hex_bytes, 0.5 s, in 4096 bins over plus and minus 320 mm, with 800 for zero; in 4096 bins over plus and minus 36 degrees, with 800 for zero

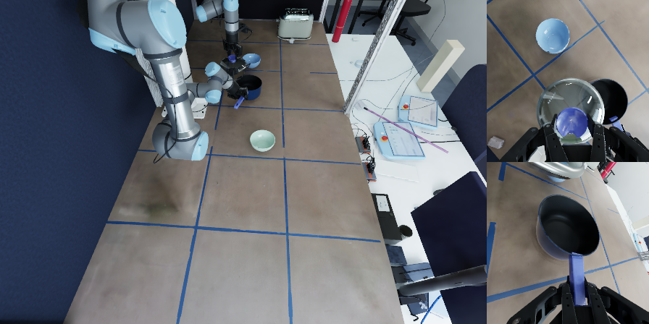R -1 919 1128, 54 81 24, 84 -49 -24, 28. L -70 788 1347, 0 100 0, 74 0 -67, 63. Camera 987, -1 82 58, 100 1 0

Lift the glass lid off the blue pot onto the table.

800802800800800800FFF80171DAB1800800800BCA
